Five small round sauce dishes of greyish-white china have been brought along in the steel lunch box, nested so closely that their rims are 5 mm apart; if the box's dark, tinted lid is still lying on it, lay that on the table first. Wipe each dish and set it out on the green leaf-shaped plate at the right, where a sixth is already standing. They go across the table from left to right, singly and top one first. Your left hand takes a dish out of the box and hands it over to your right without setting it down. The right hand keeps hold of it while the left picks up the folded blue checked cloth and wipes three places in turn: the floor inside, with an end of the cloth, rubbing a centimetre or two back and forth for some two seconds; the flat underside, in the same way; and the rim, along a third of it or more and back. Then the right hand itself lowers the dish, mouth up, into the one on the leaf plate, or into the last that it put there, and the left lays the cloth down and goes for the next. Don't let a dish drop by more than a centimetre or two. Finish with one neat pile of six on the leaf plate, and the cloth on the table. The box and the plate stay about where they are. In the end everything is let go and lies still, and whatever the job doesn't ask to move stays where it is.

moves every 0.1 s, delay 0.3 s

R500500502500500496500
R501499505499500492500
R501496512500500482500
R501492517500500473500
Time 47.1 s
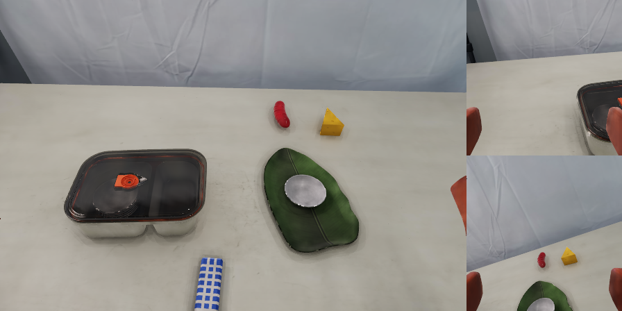C545 R563558298489504599592538508100 L418571302495519598599511503100

R495485525503496460500
R489481532504493452500
R475481541507486443460
R463481547509480439460
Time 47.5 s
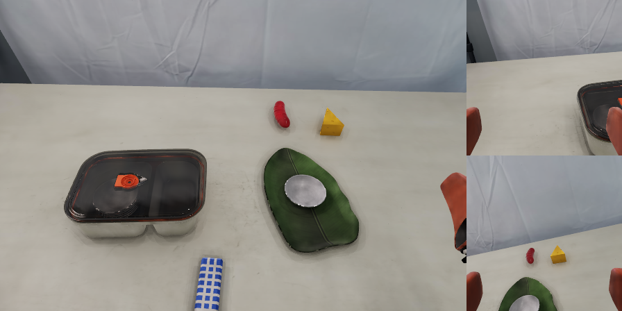C545 R564558302491509599597522507100 L418571302495519598599511503100

R444488552513470436460
R431495554515463437460
R416509549519455441471
R407521543520449446488
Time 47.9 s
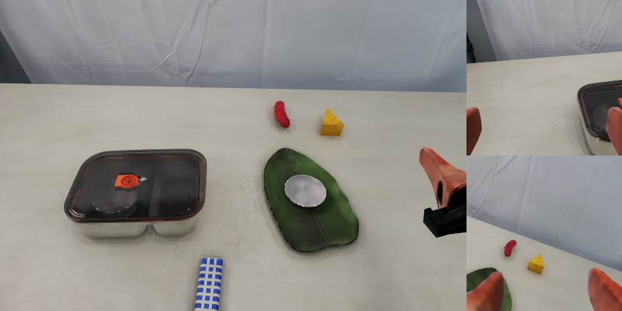C545 R557554316483515597590462522060 L418571302495519598599511503100

R406534530522446456500
R408542519521444464500
R418548504520446474500
R428550495519449480500
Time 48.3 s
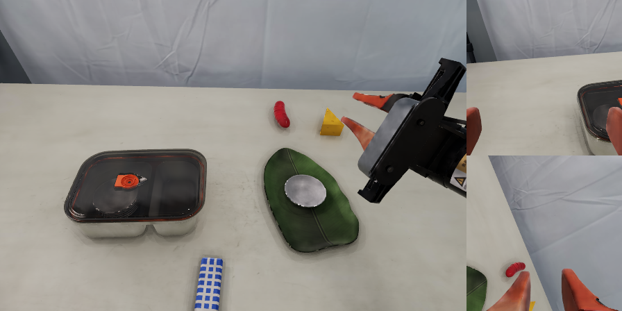C545 R532559333449523583531415542025 L418571302495519598599511503100

R444551488516456488500
R456551485513462493500
R470544486509472497500
R480537488506480499500
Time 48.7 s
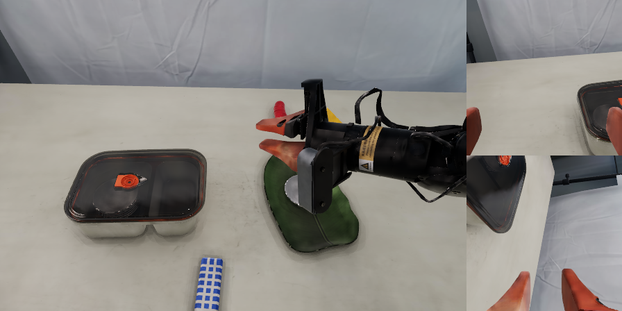C545 R507576337418531548480406527025 L418571302495519598599511503100

R489524492504489500500
R494515495502494500500
R497507497501497501500
R497502498
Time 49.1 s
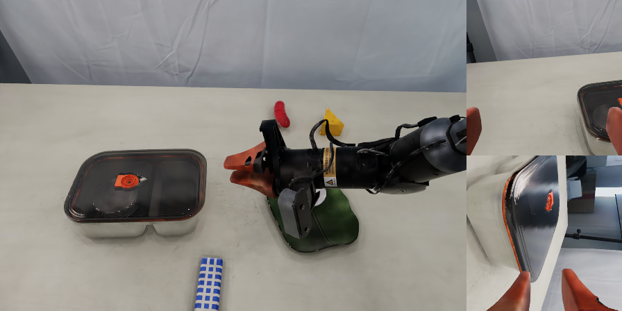C545 R497590334409532525470405511025 L418571302495519598599511503100

R498500498
R498500499
R498500499
R498500499
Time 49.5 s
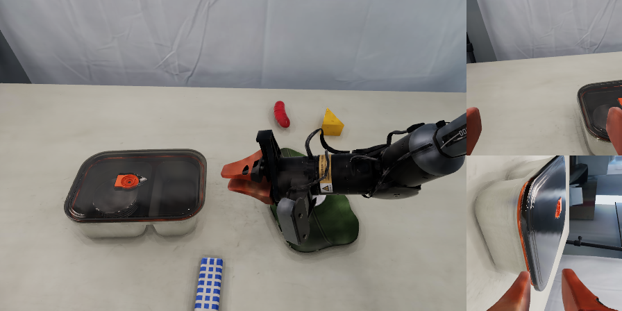C545 R497593333408532523469405509025 L418571302495519598599511503100

hold
hold
hold
hold
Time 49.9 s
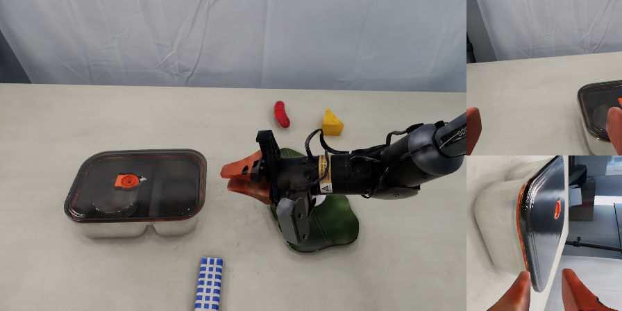C545 R496593333408532523470405509025 L418571302495519598599511503100

hold
R497504500
R495506500
R491511500
R488514501
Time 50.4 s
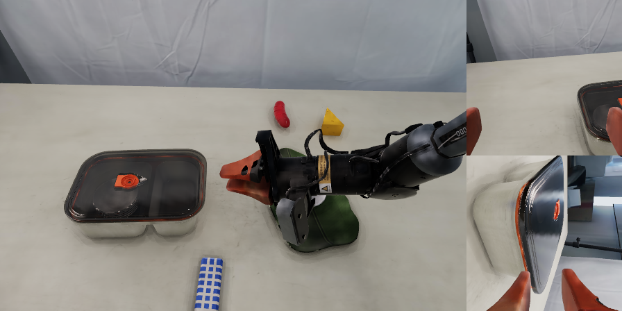C545 R496593333408531522470405509025 L418571302495519598599511503100

R488514502
R489511502
R489506503
R489502504
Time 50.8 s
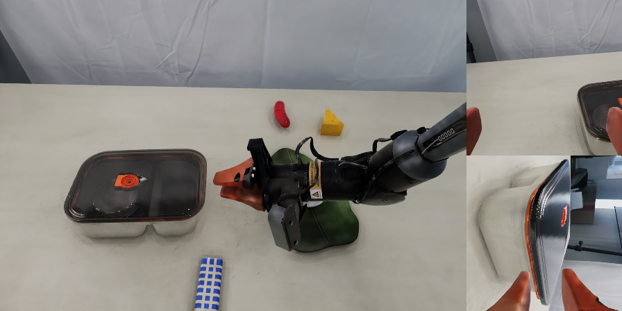C545 R493597332407532521469405508025 L418571302495519598599511503100

R489500505
R490501506
R493502505
R496503504
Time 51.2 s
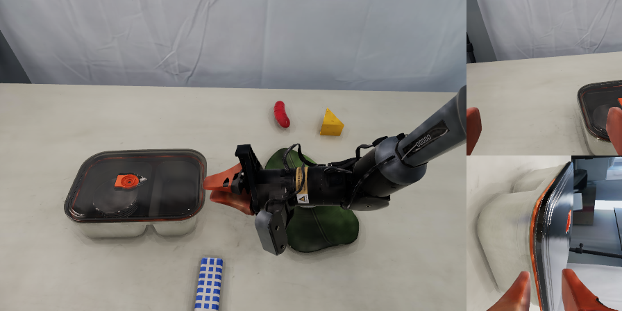C545 R489599332407531521470405508025 L418571302495519598599511503100

R499502504
R501502504
R501502503499502499476
R501503503499501499476
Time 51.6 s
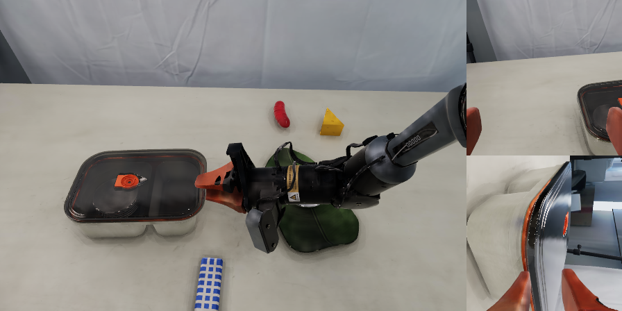C545 R486599333407530521471405507025 L418571302495519598599511503100

R501502503499501499490
R501502502499501499493
R502502502499501499493
R502502502499501499493
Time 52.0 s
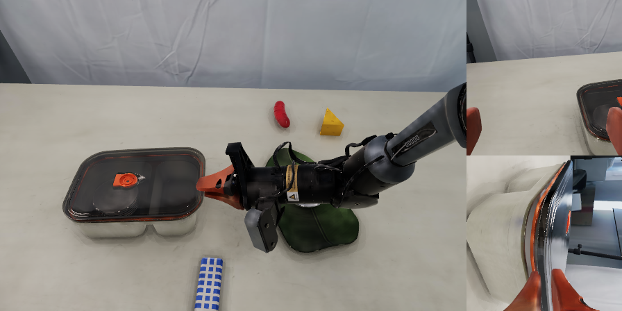C545 R486599333407530521470405507009 L418571302495519598599511503100

R502502502
R502502502
R502502501
R502502501
R502496501
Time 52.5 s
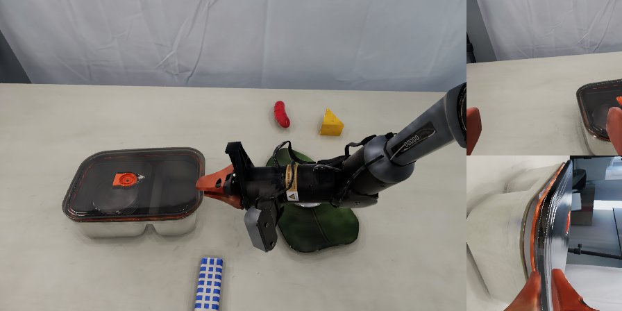C545 R486599333407530521471405508009 L418571302495519598599511503100

R501491501
R501482501500501500493
R501474501501500502493
R500468500502500506493
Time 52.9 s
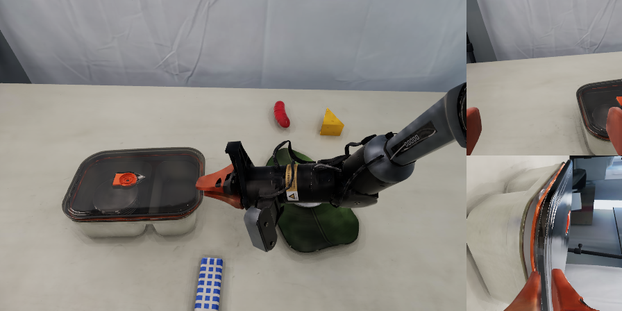C545 R486598333407531521471405509009 L418571302495519598599511503100

R500463500503499509493
R499464499504499509493
R499465498504498510494
R498473496504498508494
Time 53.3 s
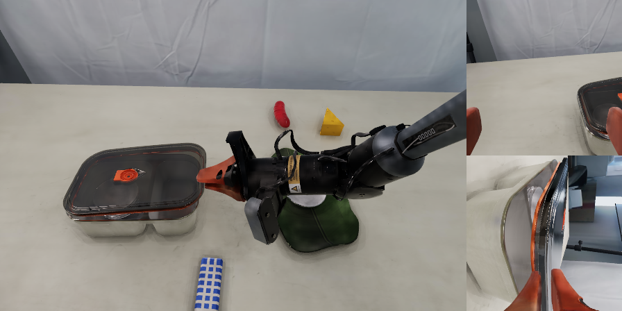C545 R486594334408531522470405510008 L418571302495519598599511503100

R498479495503498507494
R497482495503498506495
R497483495503498506495
R497483495503498506495
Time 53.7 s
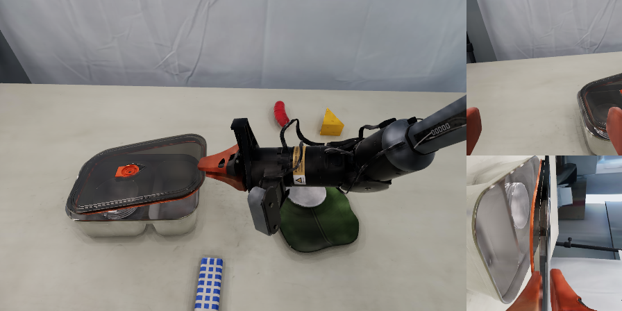C545 R487589335407527524474404509007 L418571302495519598599511503100

R497484495502498506495
R498486495502498505495
R498490496502498503495
R499494498
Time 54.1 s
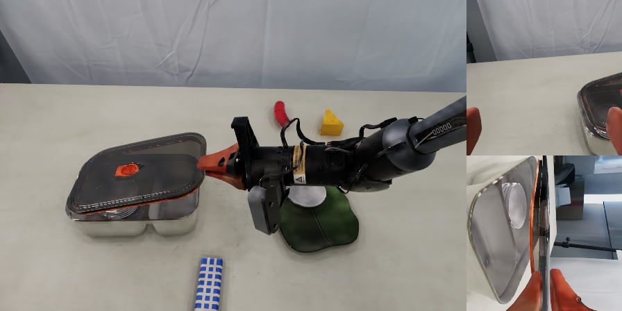C545 R486587335406526524476403509007 L418571302495519598599511503100

hold
hold
hold
hold
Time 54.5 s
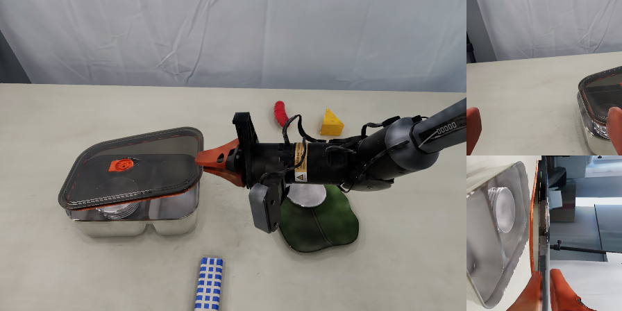C545 R486584334405522523479402507006 L418571302495519598599511503100

R500497500
R501493500
R506486502500503500495
R512482503499505499495
R524485506498511499495
R533490509498515499495
R545497512498520498495 L501501501497501501500
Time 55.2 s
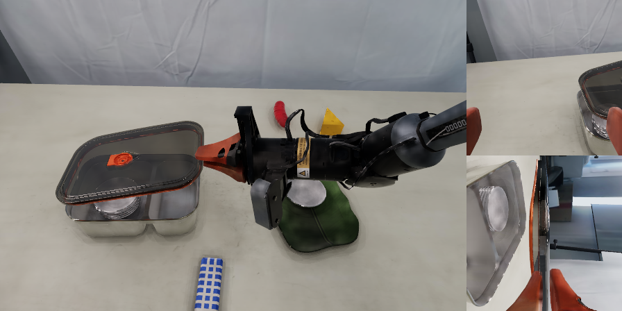C545 R487580334405520524480402505006 L418571302495519598599511503100

R552501515498524498495 L501502502495501502500
R562503516498529498495 L503504504488503505500
R568504516498532499495 L505505506483505507500
R575503514499535499495 L508506509476508510500
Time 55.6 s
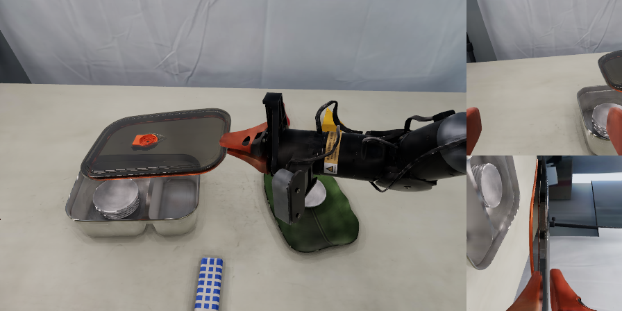C545 R498576336410521538481402509006 L418572302495520598599512503100

R580503511499536498495 L511508512471511512500
R583502506499537498495 L514509517467515514494
R584503502498537499495 L516510520464518515494
R583503497498537499495 L521512526464523514500
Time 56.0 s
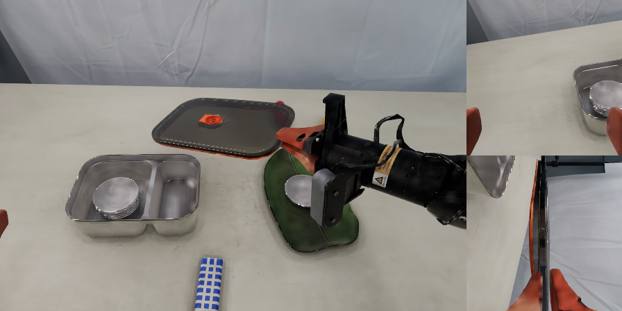C545 R520576339429522567485402516006 L420574304498539592598518495100

R581504494498536499495 L525513530463525511500
R577507490497534499495 L528517533465527509500
R573510488496532499495 L530519535467529507500
R564515486494528499495 L531522534471529504500
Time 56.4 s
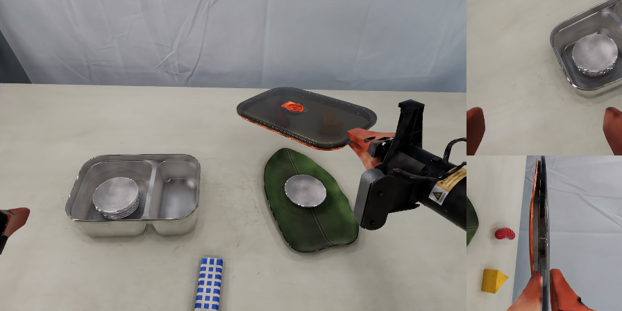C545 R547575339462523590492403521006 L425577311505572569590527465094

R557519486493525500495 L531524533474528502500
R545521488492520500495 L528526527479524500500
R537522490492516500495 L525526523483521499500
R524519493493510500495 L520525515487515499500
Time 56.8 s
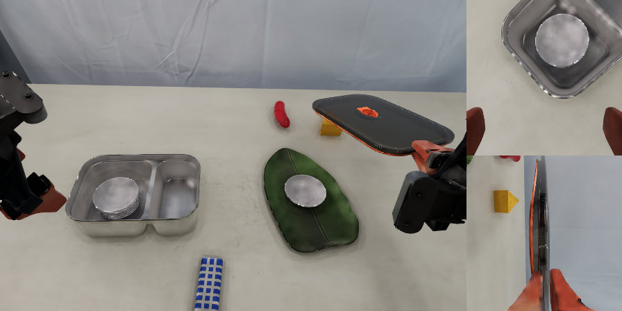C545 R570578335495526596500403526006 L433584323513593535572515432094

R515518496493506500495 L516524510491511498500
R506515498495503500495 L511518503495507498500
R503512499496501500495 L507512500497504499500
R501509499497500500495 L506505500
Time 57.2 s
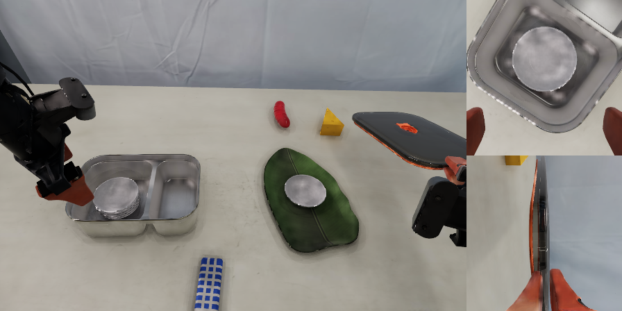C545 R581582331512531594504405531007 L439593331518597514557501418094

R499506500 L505503500
R498505500 L504502500
R498505500 L504501501
R498504500 L504501500
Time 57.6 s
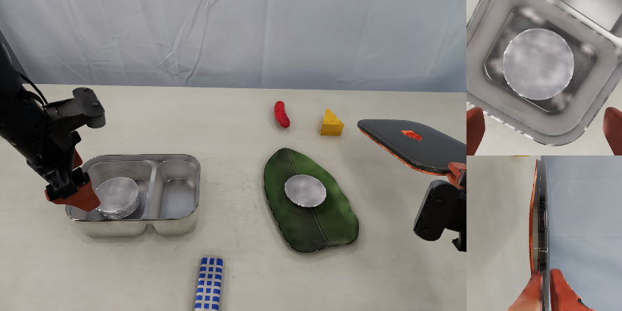C545 R583584331514534593505406533006 L441597331519598510553498415094

R498503500 L504501500
R498502500 L503501501
L502500501
hold
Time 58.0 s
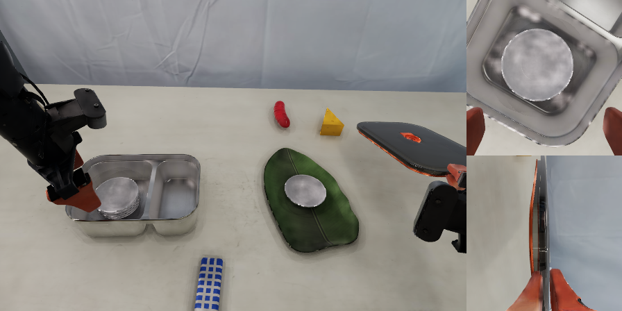C545 R583585331514535593506406534006 L441597331519598509553498415094

hold
hold
hold
hold
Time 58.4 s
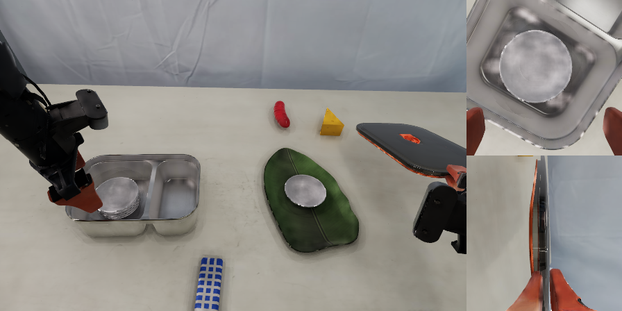C545 R583586331514535593505406534006 L441597331520598509553497415094

hold
R500502500499500500495 L503500503499499501500
R500505500498500500495 L507500506499498502500
R500513500495500501495 L512501512497496504500
R500519500492500501495 L514503515495494506500
R500526500490500501495 L512509513494494507500
R501531501488500502495 L509515509494494506500
R501534502487501502495 L503522503496496505500
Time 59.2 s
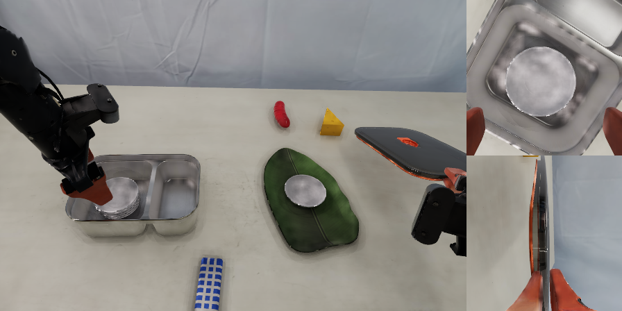C545 R583588331514538592506407537006 L445597335518598510554498416094

R501536502486501502495 L499526499497498503500
R501545496482501502495 L497526498
R501552491479501503495 L497526498
R501554487477501503495 L497520498
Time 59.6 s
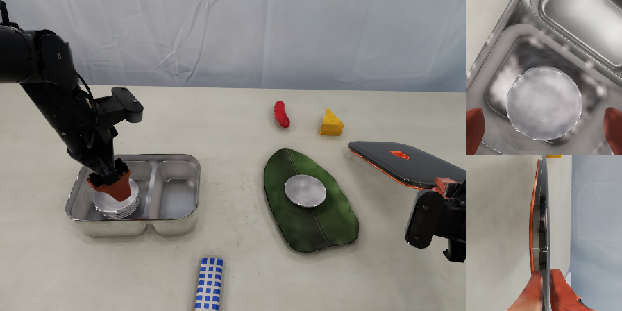C545 R582594332513544589506410544007 L449602338513599506558497418094

R500555483476502503494 L498515497
R500550481477502503493 L498509497
R499546479479502503493 L498506497
R500539478481502503519 L498504496
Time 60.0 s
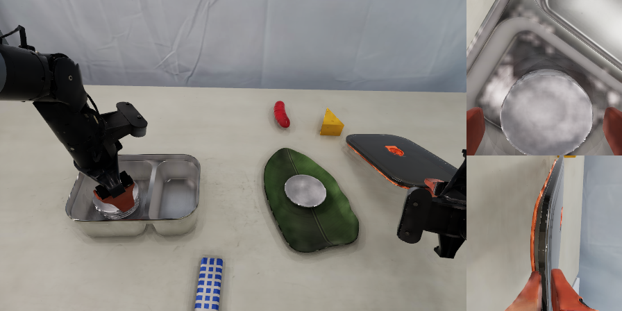C545 R583600336512549587506413548008 L448608339512599505559497419094

R500535478482502503519 L499503496
R500527481486502502513 L498503496
R501513490493502502500 L498503496
R501509493495502501500 L499503497
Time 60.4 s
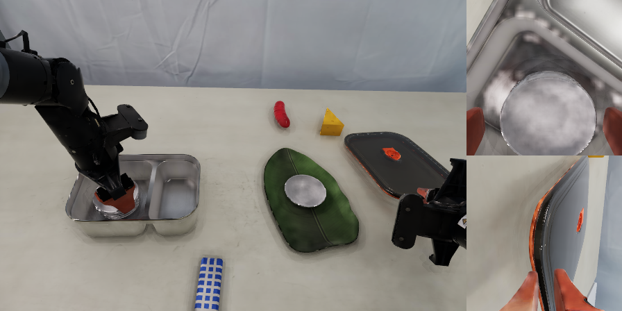C545 R582608334511559580507419558019 L448610339511599506559498419094

R501508493495502501500 L499502498
R501507494496501501500
R501505495
R499501494
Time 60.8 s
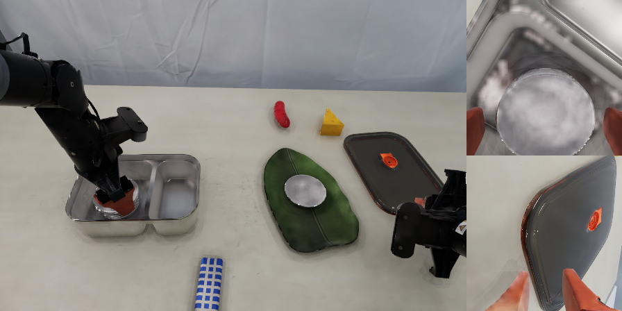C545 R582612331511564576508423564026 L448610338511599505559497419094

R499499492
R499494488
R499489487503500500500
R499479490506500499500
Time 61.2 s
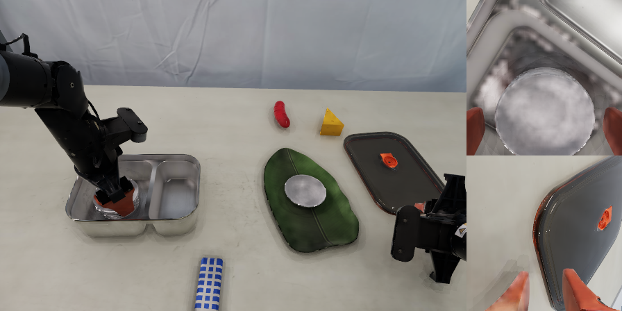C545 R582614330511567574510425566026 L448610338511599505559497419094

R500471495509500499500
R497462501512501501500
R493459502512501505500
R483461503510503513500
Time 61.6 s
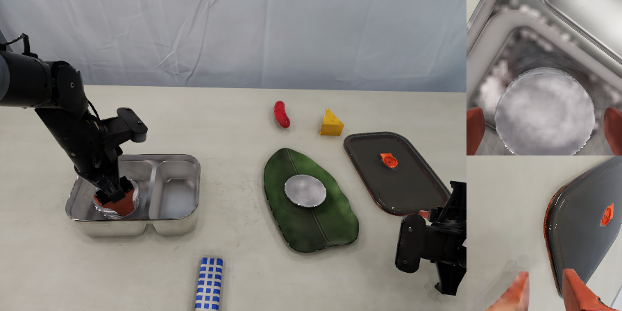C545 R581611325511566575510425565026 L448610338511599505559497419094

R474465504508504520500
R465475506503507529500
R459480509500508536500
R454485511498509542540
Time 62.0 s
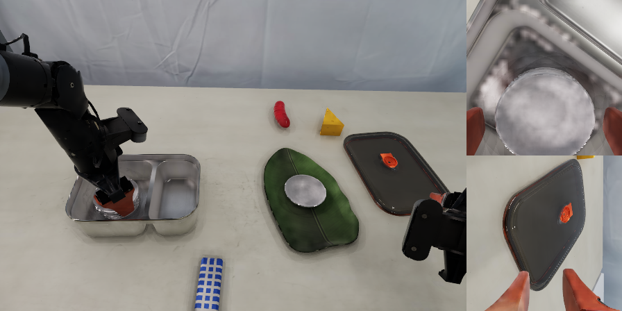C545 R579599325509557581519419555026 L448610338511599505559497419094

R450489511496510546540
R448490511496509547540
R447491511495509547536
R450492511496508543524
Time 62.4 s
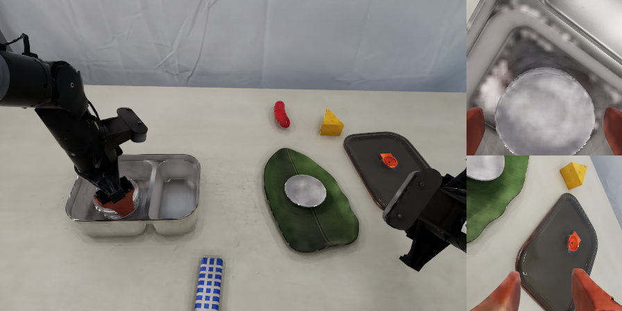C545 R566596327494560580555435552051 L448610338511599505559497419094

R454491512497507540509
R463490511499506533500
R469489511500505527500
R479489509501503517500
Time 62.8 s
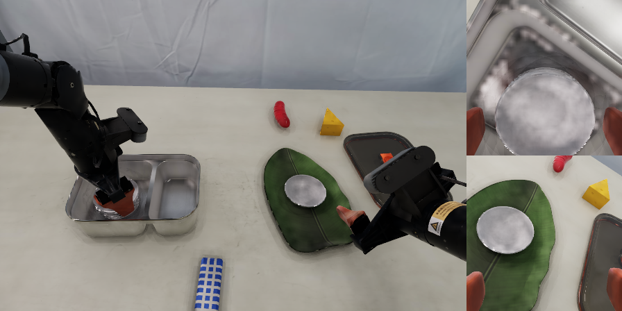C545 R550596328475558577584474547096 L448610338511599505559497419094

R488490509502501510500
R494490508503500505500
R496491507504500503500
R497491506504499502500
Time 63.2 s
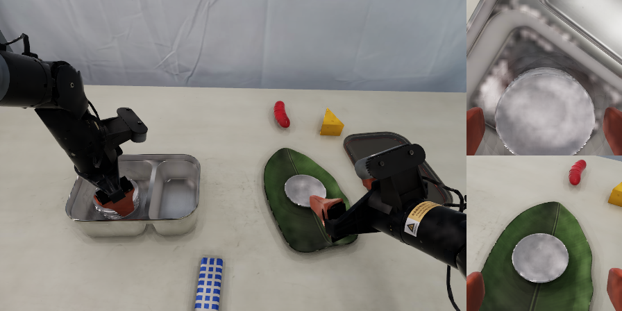C545 R541596330465553577591499542096 L448610338511599505559497419094

R497491506504499501500
R498493505503499500500
R499495504
R500498502
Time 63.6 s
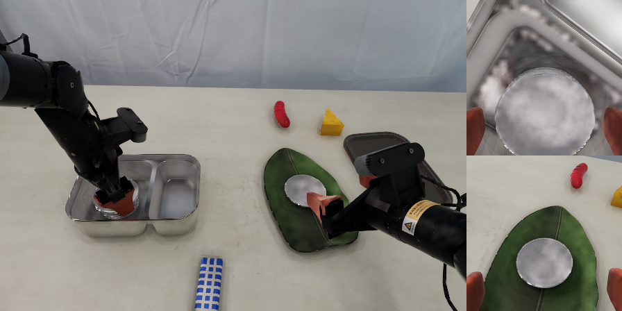C545 R540595330463551578591502542096 L448610338511599505559497419094

hold
hold
hold
hold
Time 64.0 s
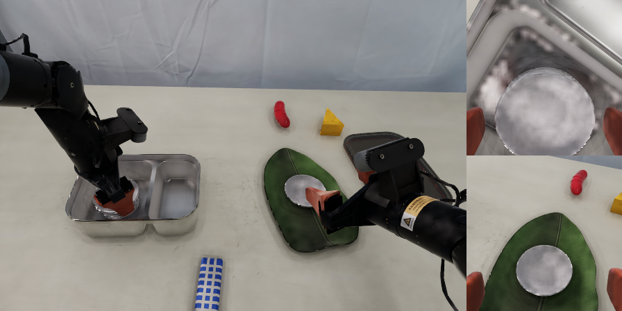C545 R540593331463549579591501542096 L448610338511599505559497419094

L500500500500500500471
L500500500500500500471
L500500500500499500484
L500500500500500500489
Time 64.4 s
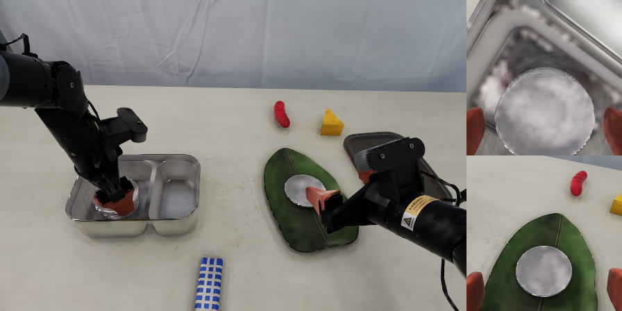C545 R540593332463549579591501542096 L448610338511599505559497419088

L500500500500500500489
L500500500500500500489
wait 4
L500497500
L500494500
R497499499501499500500 L500487500
R494497498502498500500 L500479500
R485494495505494499500 L500472501
R478492492508492498500 L501467502
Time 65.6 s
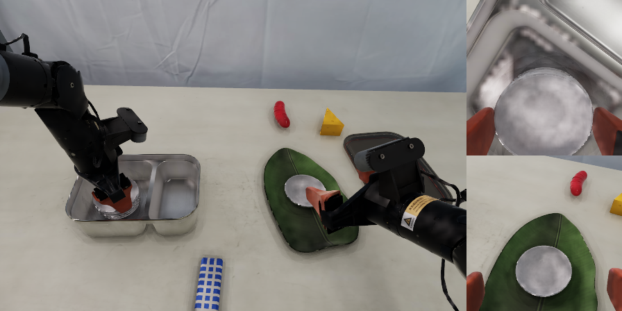C545 R540593332463549579591501542096 L448610338511599504559497419077

R471489490511489497500 L508467500504501498490
R467488487513487496500 L514468498505501497490
R463487486514485495500 L528471496508503495490
R460486484516484495500 L539474494509504493490
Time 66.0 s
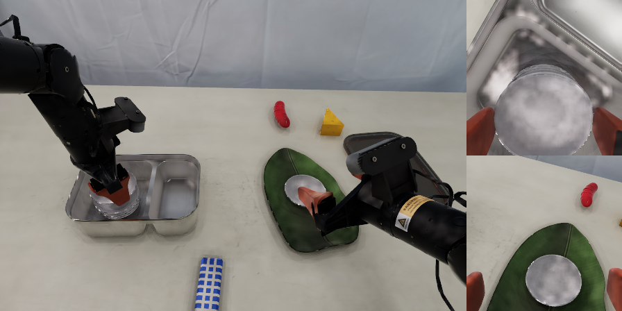C545 R535591331458545579587496549096 L448604338511599504558497419077

R460485484516484495500 L551475491511505490490
R460485485516484495500 L558476490512505489490
R463486486515485496500 L563475490513505488490
R465485489514486497500 L566474490513505488490
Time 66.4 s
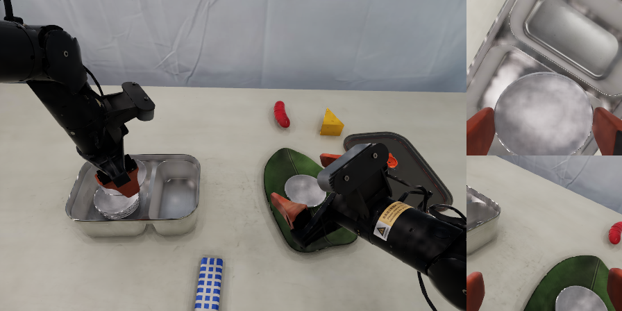C545 R522586327446534577576482562096 L456597336516598511554501416077

R472486492512489498500 L563475490513505489490
R476488493509491498500 L560475490512504489490
R484493494506494499500 L551478492510503491490
R490496496503496499500 L543479495509502492490
